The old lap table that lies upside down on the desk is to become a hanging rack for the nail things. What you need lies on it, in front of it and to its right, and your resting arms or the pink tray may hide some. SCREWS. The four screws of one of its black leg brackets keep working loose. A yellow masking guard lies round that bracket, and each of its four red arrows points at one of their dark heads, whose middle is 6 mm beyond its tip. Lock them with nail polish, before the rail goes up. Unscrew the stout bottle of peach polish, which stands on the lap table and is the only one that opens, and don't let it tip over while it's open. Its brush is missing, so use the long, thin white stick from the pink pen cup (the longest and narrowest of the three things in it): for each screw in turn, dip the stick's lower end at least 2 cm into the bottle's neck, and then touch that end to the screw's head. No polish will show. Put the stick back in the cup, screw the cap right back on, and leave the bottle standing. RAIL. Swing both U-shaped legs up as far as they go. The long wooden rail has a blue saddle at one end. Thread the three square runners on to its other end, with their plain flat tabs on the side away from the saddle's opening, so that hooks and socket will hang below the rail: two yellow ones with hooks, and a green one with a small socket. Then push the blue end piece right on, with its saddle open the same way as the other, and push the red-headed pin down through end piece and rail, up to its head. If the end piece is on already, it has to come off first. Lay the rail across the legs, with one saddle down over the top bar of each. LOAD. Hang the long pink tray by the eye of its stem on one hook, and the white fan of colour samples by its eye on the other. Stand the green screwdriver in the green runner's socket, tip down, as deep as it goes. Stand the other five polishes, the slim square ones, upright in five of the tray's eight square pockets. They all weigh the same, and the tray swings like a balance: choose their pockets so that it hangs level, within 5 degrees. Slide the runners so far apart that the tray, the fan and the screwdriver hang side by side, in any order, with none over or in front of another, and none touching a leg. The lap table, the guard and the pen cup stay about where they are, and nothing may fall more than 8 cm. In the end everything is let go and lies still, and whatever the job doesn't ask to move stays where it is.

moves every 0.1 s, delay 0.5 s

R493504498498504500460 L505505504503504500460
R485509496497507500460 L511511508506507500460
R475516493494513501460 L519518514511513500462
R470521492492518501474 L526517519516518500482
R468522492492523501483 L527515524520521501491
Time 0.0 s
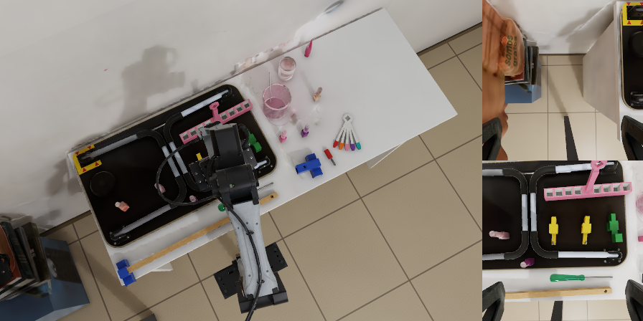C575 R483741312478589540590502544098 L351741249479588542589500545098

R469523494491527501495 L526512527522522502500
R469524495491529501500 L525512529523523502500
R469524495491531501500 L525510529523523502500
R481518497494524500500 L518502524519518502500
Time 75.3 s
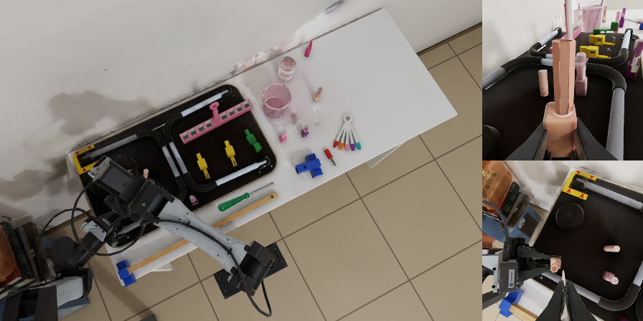C575 R420752295447582522557515581002 L413794290560518578578508438019

R499495498
R498500499
R499502500
hold
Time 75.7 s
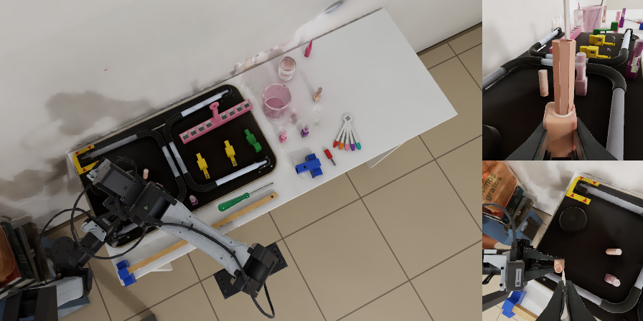C575 R420747293443579523555515582002 L413794290560518578578508438019

hold
hold
R499502501
hold
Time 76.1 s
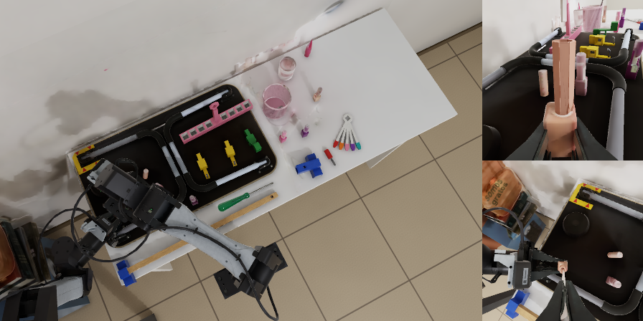C575 R419747292442578523554516583002 L413794290560518578578508438019

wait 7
R500500500
R499502499
R499504499
R499506499
R500508499
R501509498
R501508498
R501508498
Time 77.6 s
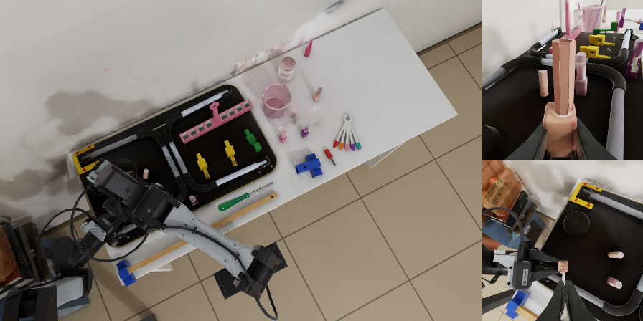C575 R419747292442578523554516583002 L413794290560518578578508438019

R501505499
R502503499
R502501499
R503502499
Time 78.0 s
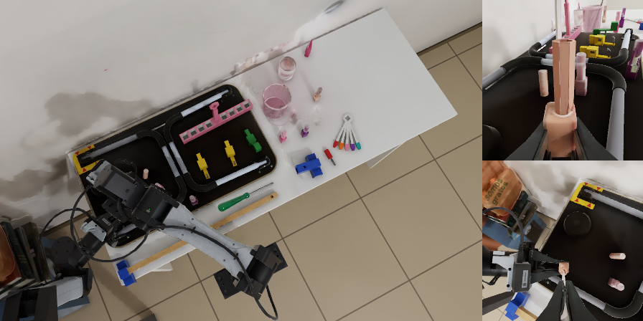C575 R418749292442579522554516583002 L413794290560518578578508438019

R503502499
R503502499
R503500499
R503498499
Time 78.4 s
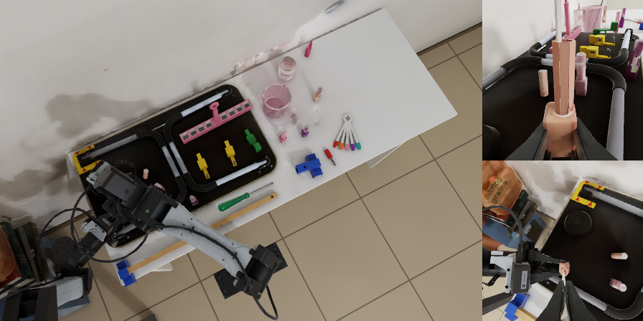C575 R418750292442578522554516583002 L413794290560518578578508438019

R502497500
R502497500
hold
hold
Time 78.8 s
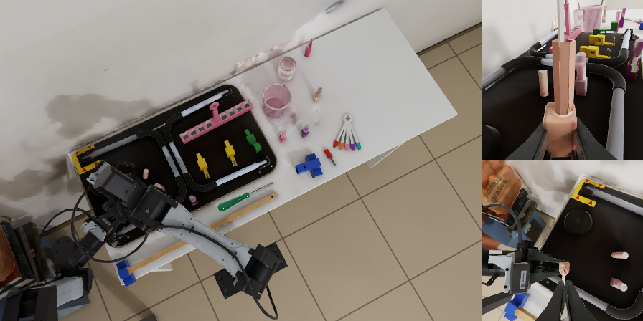C575 R418751292443579522554517583002 L413794290560518578578508438019

hold
R499504500
R499508500
R498510499
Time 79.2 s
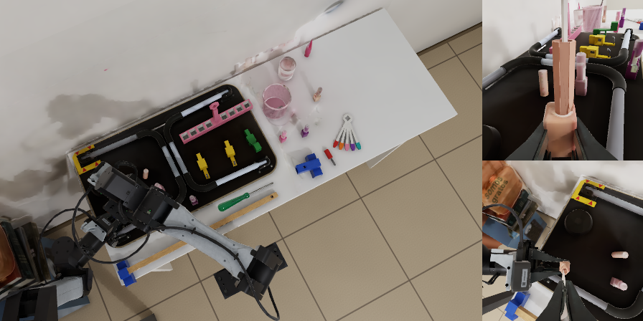C575 R418750292442578522554517583002 L413794290560518578578508438019

R498509499
R497507499
R497507499
R498506500
R498503500
hold
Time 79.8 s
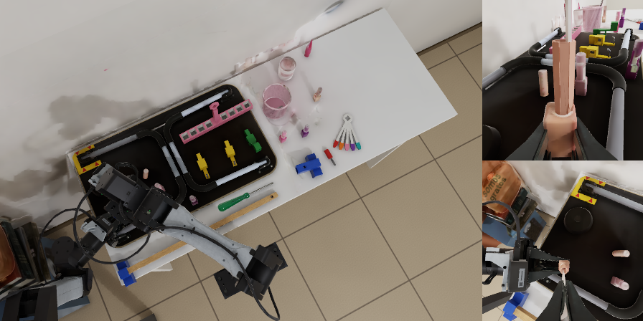C575 R418753291443579522554517583002 L413794290560518578578508438019

hold
hold
R502489502
R504478503
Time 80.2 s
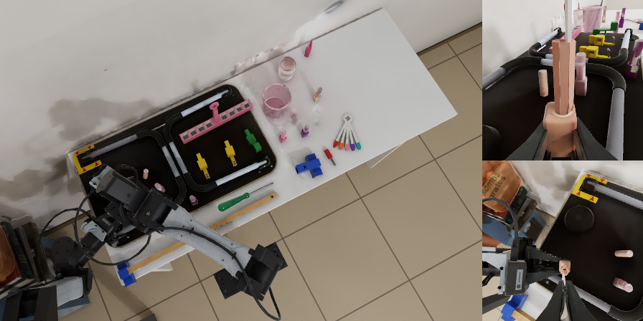C575 R418756291443579522554517583002 L413794290560518578578508438019

R507468504
R508465505
R500480511499501499499
R492495517499501498499
R482515524498502496499
R475524528498502497499
